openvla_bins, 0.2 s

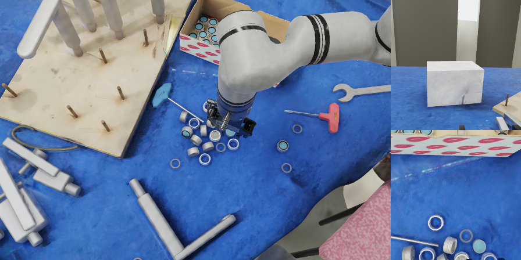R 69 -1 734, 4 28 96, 92 37 -15, 34. L -358 258 477, -48 -68 55, 86 -49 15, 63. Camera 742, 0 -37 -93

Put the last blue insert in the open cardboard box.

128 128 129 128 128 128 139 128 128 128 128 128 128 255
